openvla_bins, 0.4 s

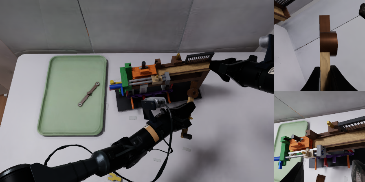R 218 -64 564, -48 -30 83, 85 7 52, 50. L 150 43 624, 80 -52 30, 34 -2 -94, 10. Camera 864, 0 -41 -91

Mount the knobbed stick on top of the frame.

146 107 123 150 133 122 131 136 52 122 123 146 45 0
